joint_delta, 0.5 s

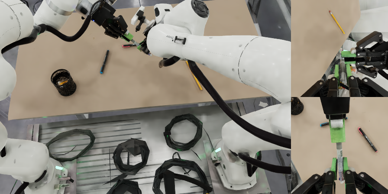R joints 13 -23 27 -147 50 153 -58, 400 -60 186, 29 49 -82, 87 -50 0, 10. L joints -12 8 -14 -111 -55 105 26, 427 -11 212, -41 -71 -57, -28 -50 82, 10. Camera -238 -21 1001, 45 -3 -89, -11 -99 -2

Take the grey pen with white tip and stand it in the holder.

R477425485476451427563521 L503408510431563523471490
